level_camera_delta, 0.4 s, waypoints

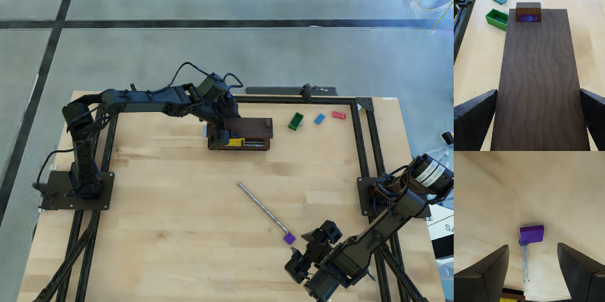R 206 975 150, -38 83 40, -72 0 -69, 43. L 28 911 504, 71 71 -1, -2 1 -100, 70. Camera 1023, 0 91 42, 100 0 0

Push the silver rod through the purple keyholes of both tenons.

R485532516500499500501 L500500500500500500486
